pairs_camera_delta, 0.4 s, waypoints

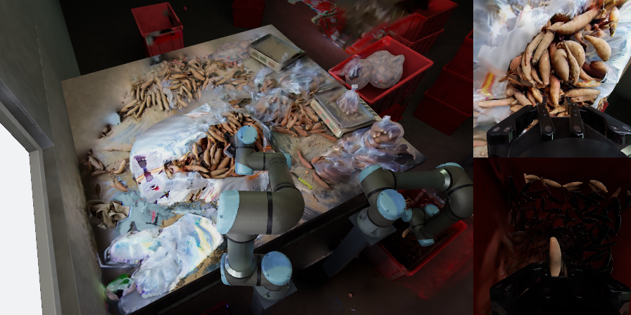R 1160 502 1911, 0 61 79, -65 -60 46, 27. L -19 -62 1402, -21 8 97, -75 -65 -11, 43. Camera 2071, 0 -61 -80

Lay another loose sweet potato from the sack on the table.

R: position x=+0 y=+2 z=+1 rotation rx=+0.3 ry=-0.2 rz=+0.3 grip=+33 | L: position x=+0 y=+0 z=+0 rotation rx=-0.2 ry=-0.2 rz=-0.1 grip=-1
